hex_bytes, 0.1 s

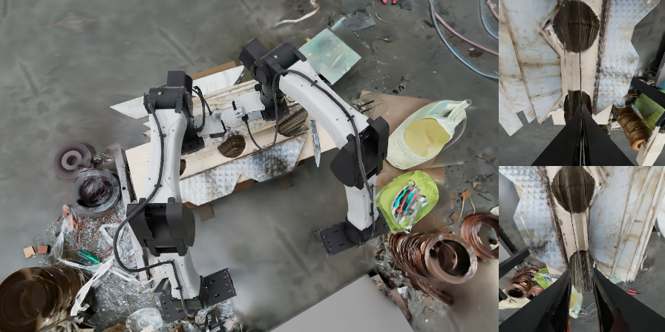R 55 742 358, -2 100 3, -29 -3 96, 31. L -162 757 268, -1 100 -2, 38 -2 -93, 2. Camera 892, 0 96 26, 100 0 0

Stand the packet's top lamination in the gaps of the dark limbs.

8008008007F0808800B177FC8037FE800800800FFF
